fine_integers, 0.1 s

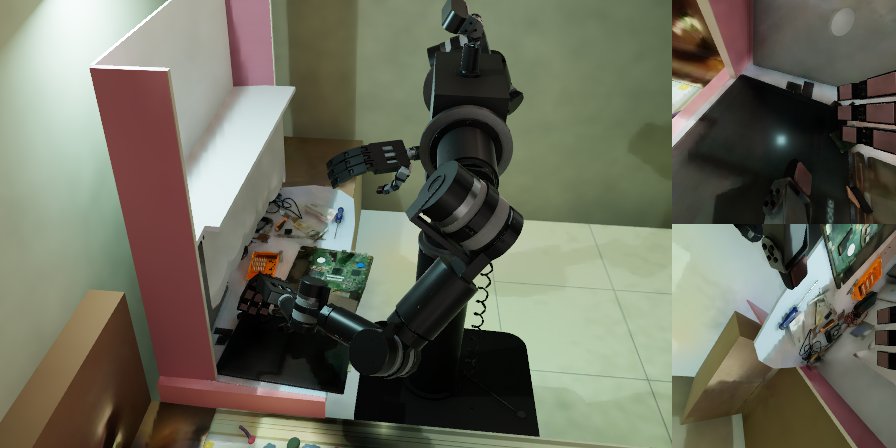R 274 -423 177, 31 67 -67, 94 -34 9, 117, tips -36 85 166, 67 209 226, 63 236 201, 63 256 169. L 499 195 44, -26 -47 -84, -95 27 15, 88, tips -28 -96 158, 6 -183 188, -3 -211 168, -4 -229 137. Camera 117 1550 1361, 12 -82 -56, -99 -14 0
27400,-42332,17738,-20635,-15163,-9923,11700,-3581,8548,16608,6748,20914,22577,6337,23620,20062,6287,25609,16896,49928,19518,4421,16086,-20472,2862,8767,-2784,-9621,15830,647,-18330,18820,-339,-21136,16753,-397,-22917,13729

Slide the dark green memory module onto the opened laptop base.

27406,-42324,17748,-20631,-15180,-9928,11688,-3580,8549,16606,6725,20908,22573,6300,23608,20055,6259,25601,16892,49771,19288,4424,16088,-20473,2855,8726,-2708,-9670,15769,604,-18334,18828,-305,-21161,16769,-359,-22949,13746
